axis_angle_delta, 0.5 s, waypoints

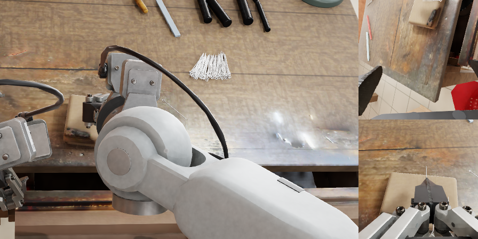R 701 92 57, 75 21 -63, 28 -96 1, 1. L 563 188 95, 74 -3 -67, -59 -50 -64, 100. Camera -6 -7 831, 67 0 -74, 19 -97 17

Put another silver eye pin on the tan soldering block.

right position: -4.5 1.9 -1.3; rotation: 0.13 -0.13 -0.98 6.3; gripper: 0.0
left position: 0.0 0.0 0.0; rotation: 0.74 -0.01 -0.68 0.1; gripper: 10.0
